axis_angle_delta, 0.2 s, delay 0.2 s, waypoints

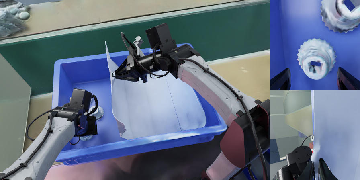R 382 -4 262, 19 87 -45, -5 -44 -89, 9. L 299 159 66, 25 7 -97, -7 -99 -9, 63. Camera 4 26 788, 50 -12 -86, -24 -97 0

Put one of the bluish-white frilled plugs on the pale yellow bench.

right position: -0.1 0.0 0.1; rotation: 0.10 -0.39 -0.92 0.3; gripper: 0.0
left position: 0.3 0.1 -1.6; rotation: 0.60 -0.42 -0.68 0.2; gripper: 6.2
